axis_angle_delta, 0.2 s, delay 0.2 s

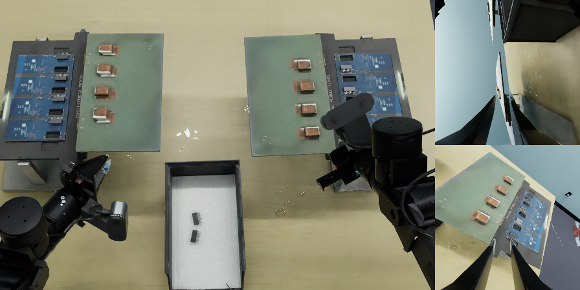R 357 -245 170, 71 13 -69, 40 -88 25, 24. L 336 171 139, 84 -49 -24, -20 14 -97, 24. Camera 2 -23 958, 41 0 -91, -2 -100 -1

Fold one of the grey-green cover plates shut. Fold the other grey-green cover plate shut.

right position: -2.0 4.2 -0.2; rotation: -0.56 -0.51 0.66 52.7; gripper: 2.3
left position: 0.0 0.0 0.0; rotation: 0.27 0.43 0.86 0.1; gripper: 2.4
